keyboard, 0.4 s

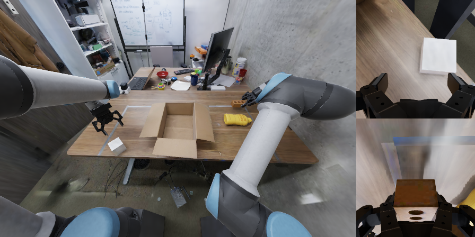R 508 558 699, -64 77 2, -3 0 -100, 48. L -386 503 398, 33 89 -31, -65 -3 -76, 85. Camera 615, -1 72 69, 100 2 0

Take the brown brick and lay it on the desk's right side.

R> x40 L> a9 f7 s10 e2 l1 x1
